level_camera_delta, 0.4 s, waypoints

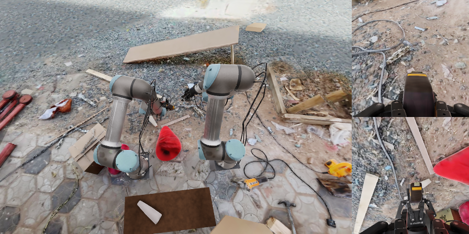R 37 1104 755, -67 74 -1, -1 -1 -100, 32. L -84 1252 749, 66 75 4, -9 12 -99, 39. Camera 1471, -2 89 46, 100 2 0

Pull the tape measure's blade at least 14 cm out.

R421599508502487504499 L474494507486478491461
